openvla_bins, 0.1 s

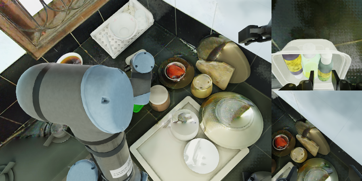R 331 -128 510, 22 -1 97, 97 -1 -22, 88. L -1 -136 1002, -10 -12 99, -87 50 -3, 33. Camera 887, -21 -41 -89

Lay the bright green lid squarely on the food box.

126 127 128 127 128 129 243 128 127 126 128 128 128 118
